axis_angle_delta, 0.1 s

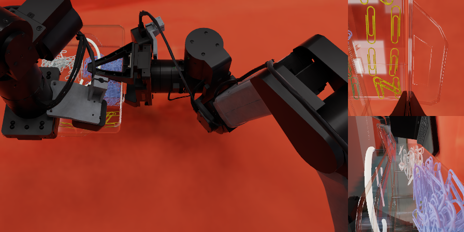R 322 95 112, 1 100 -2, -3 -2 -100, 58. L 229 167 127, -2 1 -100, -100 0 2, 2. Camera 3 -8 712, 38 -3 -92, -1 -100 3

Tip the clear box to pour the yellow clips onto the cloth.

right position: 0.0 0.0 0.2; rotation: 0.10 -1.00 0.01 0.6; gripper: 1.7
left position: 0.0 0.0 0.0; rotation: -0.53 -0.84 -0.12 0.1; gripper: 0.0
